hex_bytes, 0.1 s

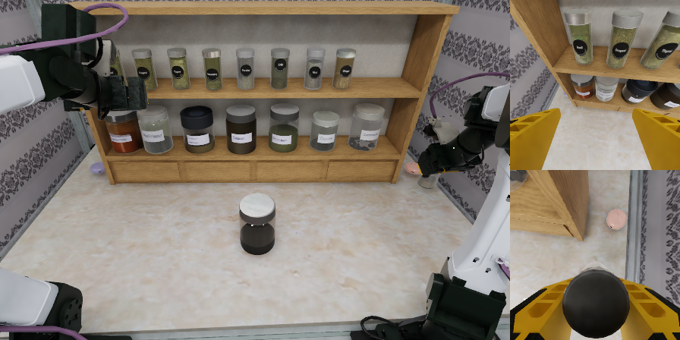R 457 424 620, -3 86 51, 99 -4 13, 42. L -296 223 590, -12 48 87, 99 1 14, 92. Camera 530, 0 57 82, 100 0 0

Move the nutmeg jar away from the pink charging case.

82B7E186C80581E7C1FFF800800800800800800000
